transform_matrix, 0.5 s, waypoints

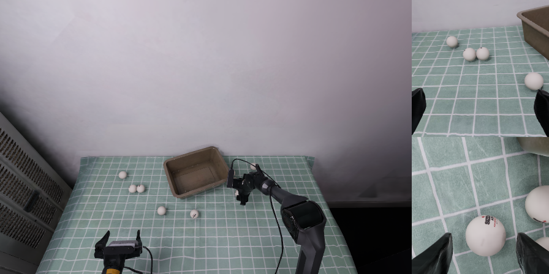R 398 -167 45, 25 8 -96, 95 -20 23, 55. L 175 308 155, 94 6 -34, 3 -99 -10, 100. Camera -79 31 950, 68 -3 -73, -2 -100 2
right matrix: 0.170 0.953 0.250 0.398 0.977 -0.195 0.081 -0.167 0.126 0.230 -0.965 0.045; gripper: 0.055
left matrix: 0.344 0.033 0.938 0.175 -0.081 -0.995 0.065 0.308 0.935 -0.099 -0.340 0.155; gripper: 0.100

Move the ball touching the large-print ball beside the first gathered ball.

right matrix: 0.168 0.949 0.268 0.403 0.976 -0.198 0.089 -0.165 0.137 0.247 -0.959 0.025; gripper: 0.052
